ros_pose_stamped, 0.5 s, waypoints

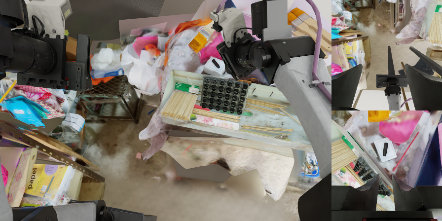R 449 -69 169, 51 42 -75, 72 -68 11, 26. L 272 280 310, 49 2 -87, 2 -100 -1, 87. Camera 58 0 716, 39 14 -91, 17 -98 -8
right_pose: {position: {x: 0.4494, y: -0.0689, z: 0.1694}, orientation: {x: -0.850, y: -0.388, z: -0.344, w: 0.092}}
right_gripper: {position: 0.0255}
left_pose: {position: {x: 0.2723, y: 0.2797, z: 0.3098}, orientation: {x: -0.967, y: -0.008, z: -0.254, w: 0.010}}
left_gripper: {position: 0.0870}

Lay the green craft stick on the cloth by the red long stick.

right_pose: {position: {x: 0.3798, y: -0.1399, z: 0.1587}, orientation: {x: -0.704, y: -0.571, z: -0.374, w: 0.195}}
right_gripper: {position: 0.0258}
left_pose: {position: {x: 0.2725, y: 0.2797, z: 0.3100}, orientation: {x: -0.967, y: -0.008, z: -0.255, w: 0.010}}
